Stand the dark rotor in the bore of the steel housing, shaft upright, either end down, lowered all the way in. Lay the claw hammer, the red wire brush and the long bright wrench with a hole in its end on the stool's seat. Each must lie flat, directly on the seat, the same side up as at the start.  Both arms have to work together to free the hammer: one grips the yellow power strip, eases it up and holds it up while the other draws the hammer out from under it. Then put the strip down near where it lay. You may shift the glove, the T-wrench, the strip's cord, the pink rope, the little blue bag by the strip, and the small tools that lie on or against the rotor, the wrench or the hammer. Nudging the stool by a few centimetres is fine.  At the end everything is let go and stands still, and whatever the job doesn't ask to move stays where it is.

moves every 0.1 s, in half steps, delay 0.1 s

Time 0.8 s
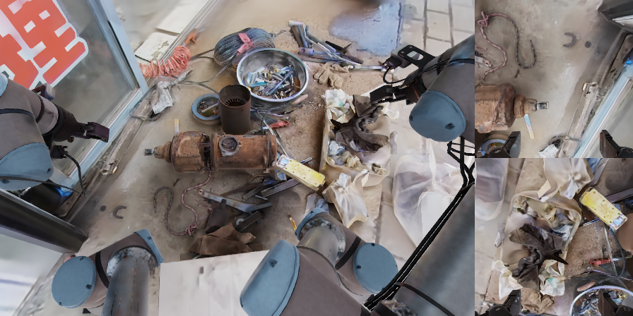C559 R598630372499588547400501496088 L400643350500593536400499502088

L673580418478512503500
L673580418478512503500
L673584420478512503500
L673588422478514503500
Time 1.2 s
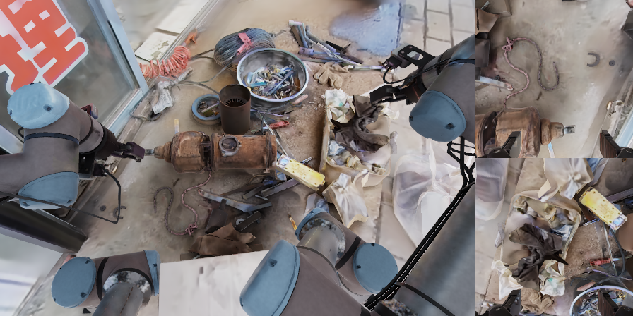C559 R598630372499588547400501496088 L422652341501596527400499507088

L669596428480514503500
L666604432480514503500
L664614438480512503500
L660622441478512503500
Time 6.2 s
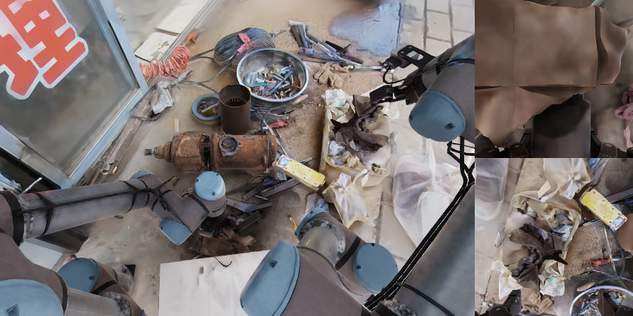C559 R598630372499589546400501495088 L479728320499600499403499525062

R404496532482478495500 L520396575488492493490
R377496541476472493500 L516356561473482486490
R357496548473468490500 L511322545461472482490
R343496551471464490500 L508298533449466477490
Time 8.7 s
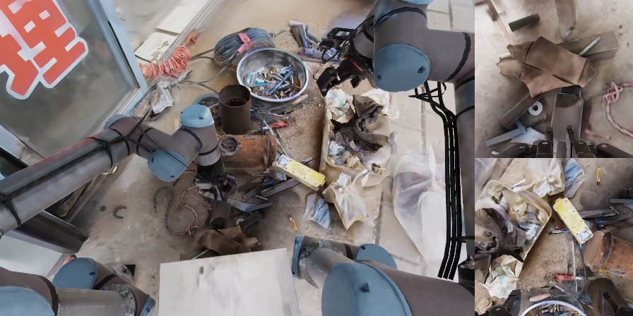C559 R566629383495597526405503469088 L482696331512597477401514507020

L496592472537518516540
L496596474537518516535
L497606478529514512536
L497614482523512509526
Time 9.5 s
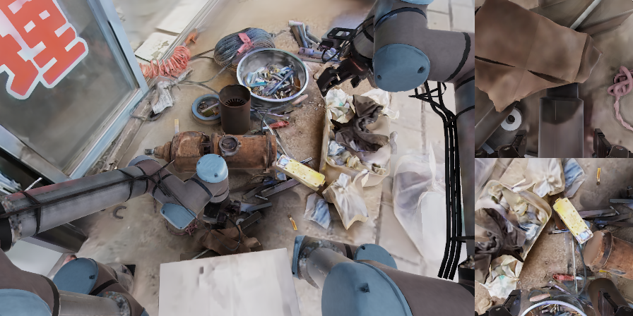C559 R566629383495597526405503469088 L481720326500600499402501520076

L498560496
L498540496
L500524498500500500460
L500514498500500500460
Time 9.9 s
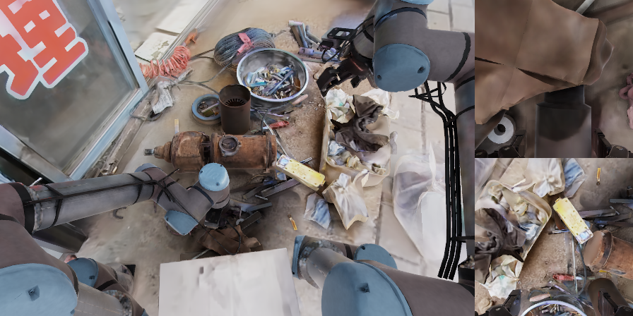C559 R566629383495597526405503469088 L481728326500600500402500520076

L500508498500500500460
L500506498
L500504498498500500460
L498500498498500500460
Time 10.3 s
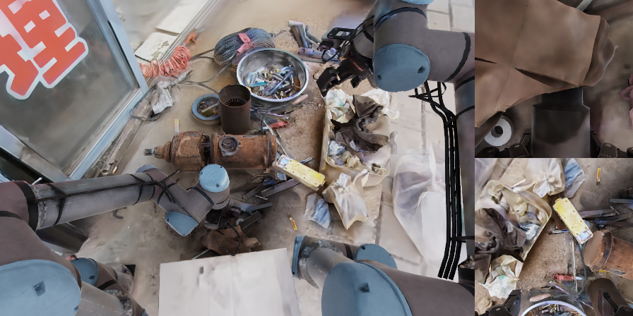C559 R566629383495597526405503469088 L481729326500600500402500520062

L494494496498500500460
L496494498498500498460
L496492498
L498492500
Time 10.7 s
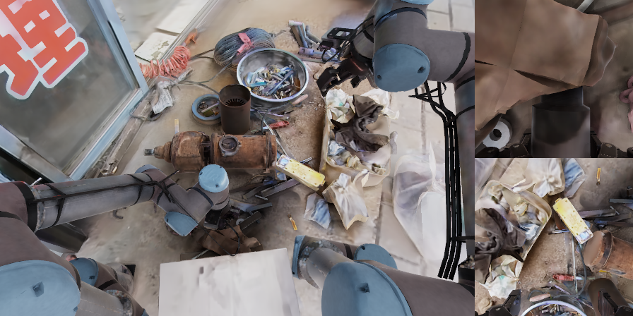C559 R566629383495597526405503469088 L480729325500600499402500520062

L500494502
L502494502
L502494504
L502496504
L502496504
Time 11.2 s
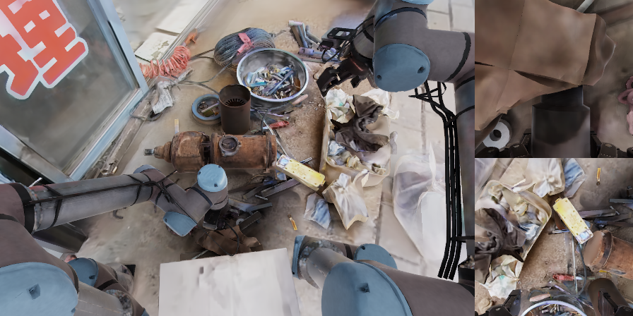C559 R566629383495597526405503469088 L480729325500600499402501520062

L502498502
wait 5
L502486506
L501472512
R490500503498498498500 L506460532
R478498507496496498500 L509450551
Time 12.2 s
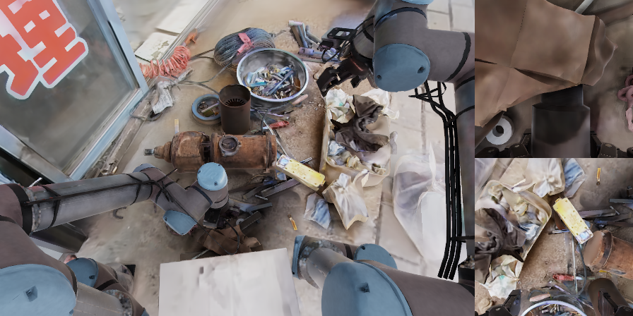C559 R566629383495597526405503469088 L481727326501600499402501520062

R459498514492490498500 L510428565494496498490
R443498519488488495500 L512408571488492495490
R420498525484482495500 L511368557475484488490
R406498531480480493500 L508336543461476484490
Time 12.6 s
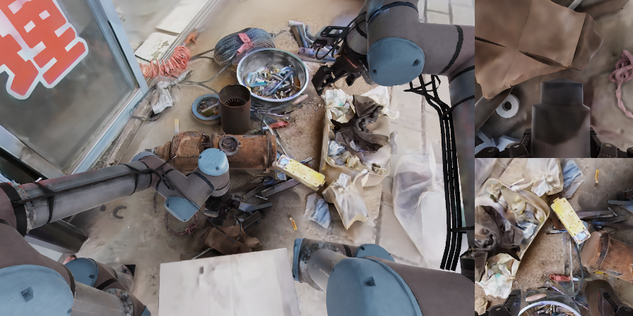C559 R562629384495597523406503466088 L482719333501600497402502519062

R392498532480476493500 L504308530449468477490
R384500535478474493500 L503290522441462475490
R378500533480474493500 L504292534432454470490
R374502533480474493500 L507298549426450466490
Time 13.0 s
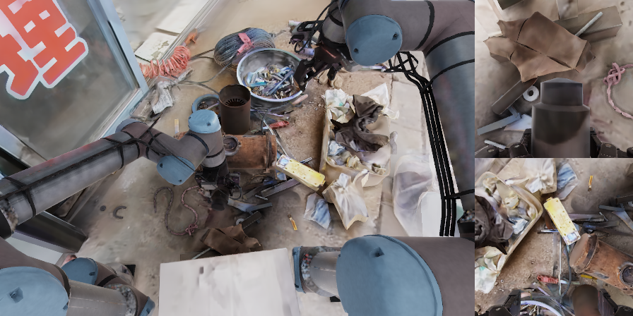C559 R550629388496599514410503457088 L483698337511597479401512506062

R372504531482476493500 L514326573420446463490
R372504529482476493500 L518350595416444461490
R370506524484478495500 L523382618414442459490
R370508522486478495500 L526406634412442459490
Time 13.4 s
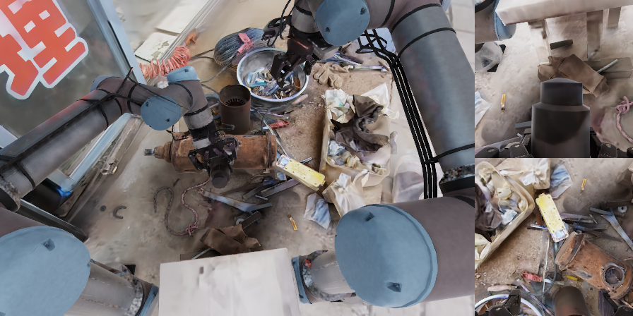C559 R535629392498600506415502448088 L485677345531583454405524479062

R369510518490480495500 L529426648410440459490
R369512516492482496500 L531442658410440459490
R369514512494484498500 L532450664410440459490
R369514510494484498500 L532456668410440459490
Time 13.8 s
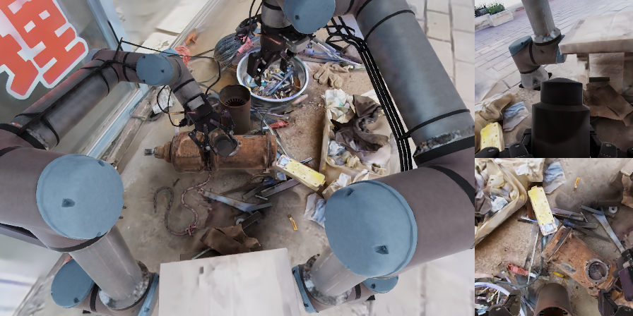C559 R519630395500600502419501441088 L488667361556555439419525448062

R371516508496486500500 L530460668412442461490
R375516507498486500500 L528462668414444461490
R387516505498488500500 L523468648424450467490
R398514502500490500500 L521474627436458472490
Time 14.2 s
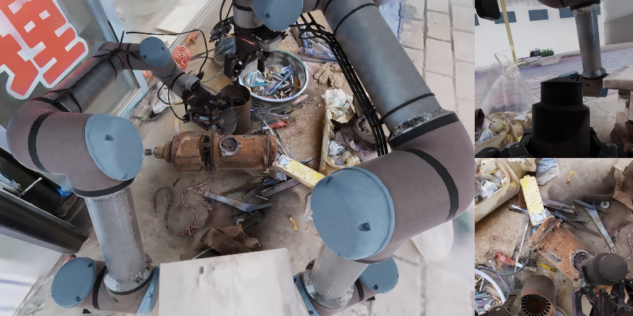C559 R504632396500600500423500436088 L492661381578521440437514423062

R418512501500492500500 L513484589455470481490
R432510500500494500500 L509492557471480488490
R454506501 L504496532484490495490
R472504500 L501498516490494497490
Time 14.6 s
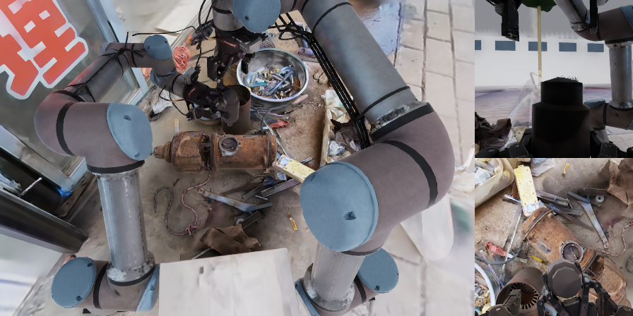C559 R493633396500600500425500433088 L495659393586502450450502414062

R484502499 L500500508
R492502500
R496502500
hold
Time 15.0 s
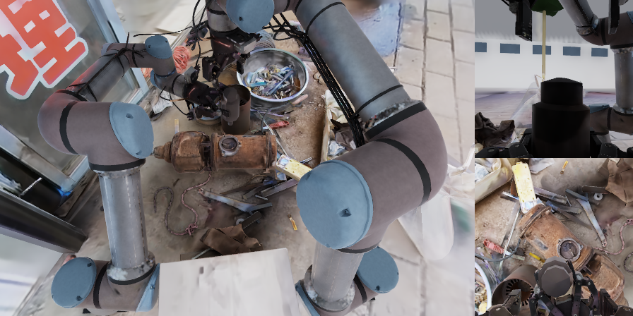C559 R491633396500600500426500433088 L495659394587499451451500413062

hold
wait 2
R504520502
R506542504
R508564504
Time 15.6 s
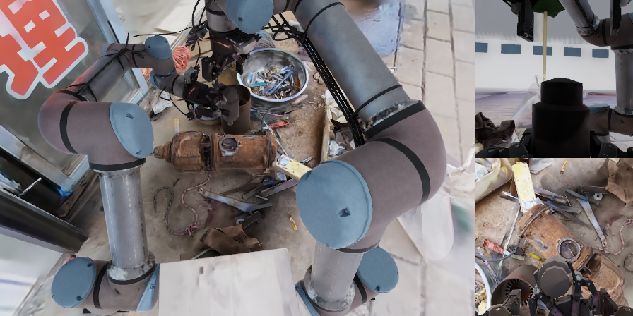C559 R490634396500600500426500433088 L495659394587499452452499413062

R510576507
R508578504
R506576502
R504570500
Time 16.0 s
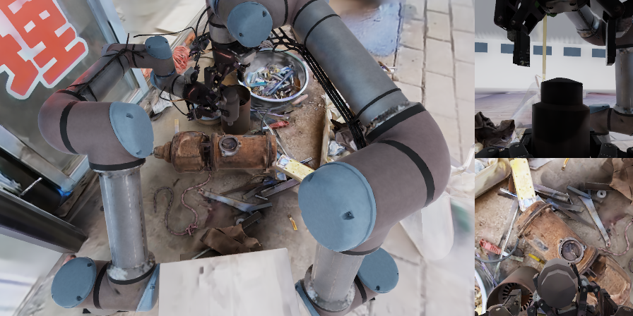C559 R491644397500600500426500433088 L495659394587499451451499413062

R504566500
R504548500
R504532500
R502518500500500500460
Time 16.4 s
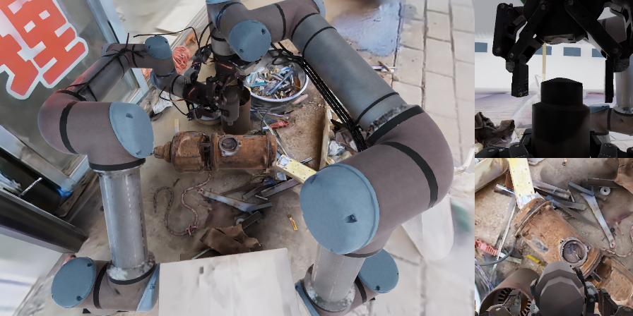C559 R491651397500600500426500433088 L495659394587499451451499413062

R502508500500500500460
R502502500500500500460
hold
R502496500500500500460
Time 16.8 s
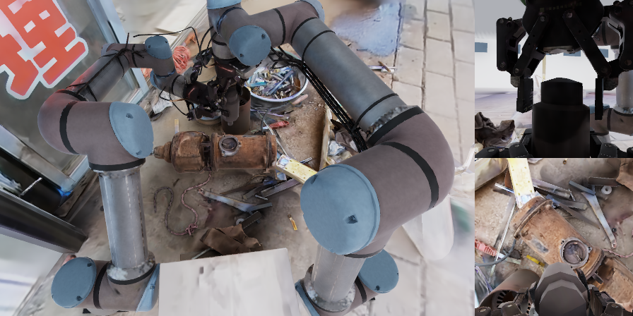C559 R491653397500600500426500433066 L495659394587499451451499413062

R502496500500500498460
R502498500500500498460
R502498500500500498460
hold
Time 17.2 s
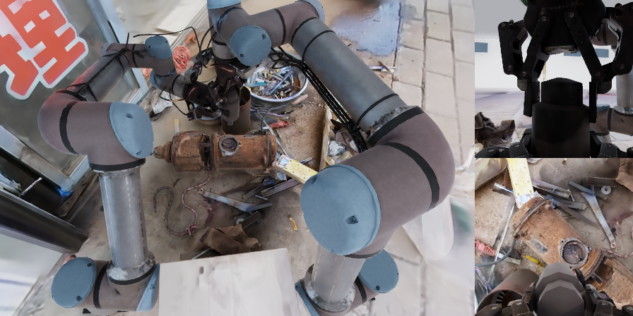C559 R491653397500600499426500433059 L495659394587499451451499413062

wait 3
L498500500500500500526
L496500500500500500526
L496500500500500500526
L496500500500500500526
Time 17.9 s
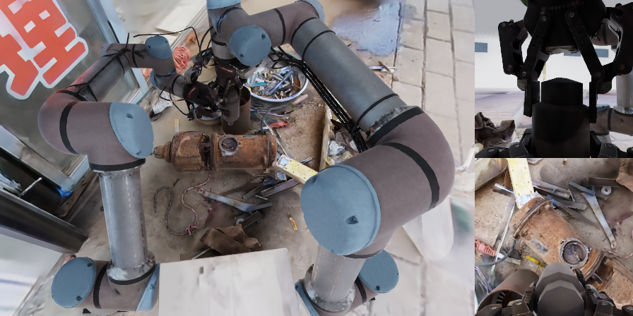C559 R491653397500600499426500433059 L495659394587499451451499413062

L498500500500500500526
R498496502 L498504502500500500513
R498496502 L479506513
R498496502 L459506524
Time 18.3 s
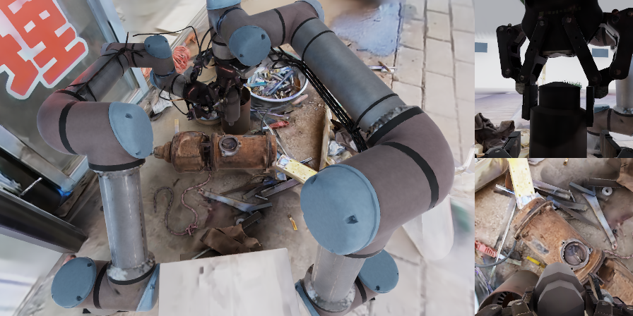C559 R492653397501600499426500433059 L494658394587499451451500413088

R498494502 L420504523505500510500
L391504518509498521500
L386502467519496543500
L393496418530494564500
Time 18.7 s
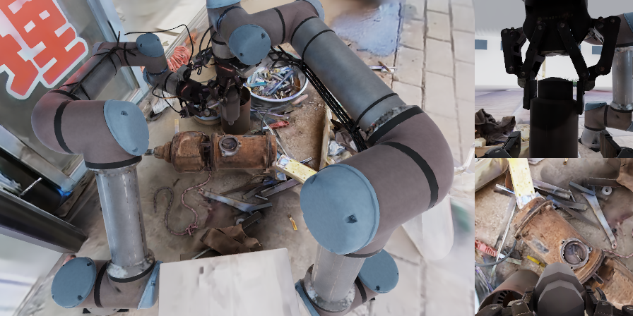C559 R492652397501600500426500433059 L486659396587503451451499413088

R503500522 L409500376537492580500
R503498546 L422504353541492589500
R505496580 L441514346545490595500
R510494611 L457524347544488597500
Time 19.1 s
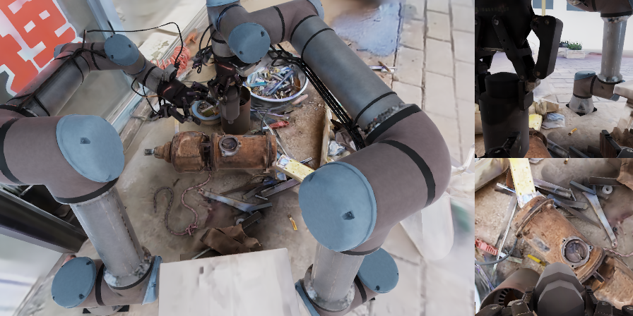C559 R491652399501600500426500433059 L475658383582535455453497412088

R510494631 L481540355546488597500
R512494643 L500550360546488597500
R511494649 L522568371546488597500
R513492651 L537580380548488597500
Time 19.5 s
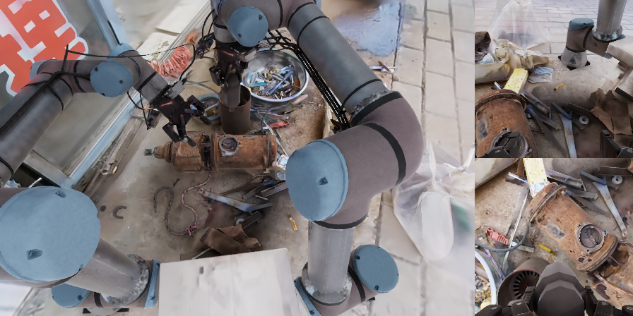C559 R492651414501600500426500433059 L472662365561572467457495410088

R512514637 L544606392549490593488
R511536623 L548626403547490591488
R509568587 L538646428541492579471
R507592556 L529658448536492566471
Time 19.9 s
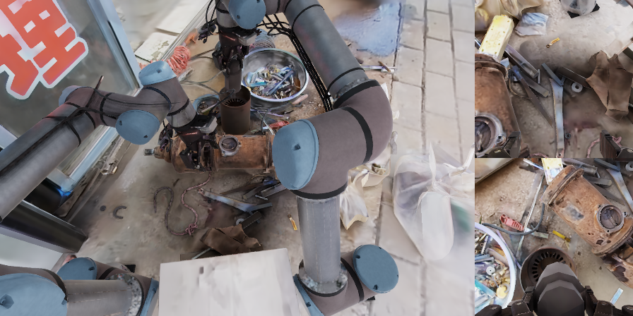C559 R493653432501600499426500433059 L477677349522597487463496407083

R504608530 L518644469527494548467
R503618514 L509626483520496535474
R504614506 L505588490513498521481
R504604502 L502556494507498512492
